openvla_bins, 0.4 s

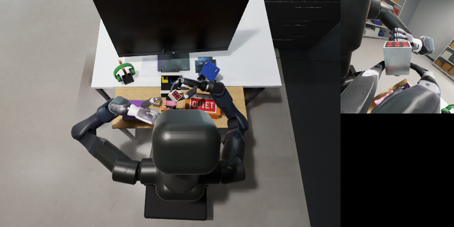R 22 -86 876, -73 67 -9, -65 -74 -18, 43, tips 16 88 173, 17 146 187, 0 92 117, -19 97 119, -36 103 117. L -28 -42 843, 82 -53 -23, 57 79 22, 55, tips -5 85 166, -4 155 177, 10 97 113, 24 100 112, 41 104 109. Camera 1138, -1 -31 -95

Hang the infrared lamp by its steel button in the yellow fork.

127 119 150 157 172 111 0 128 128 128 128 128 128 128 128 128 128 128 128 128 128 128 128 124 138 108 122 120 181 128 126 128 128 131 128 128 128 128 128 128 128 128 128 128
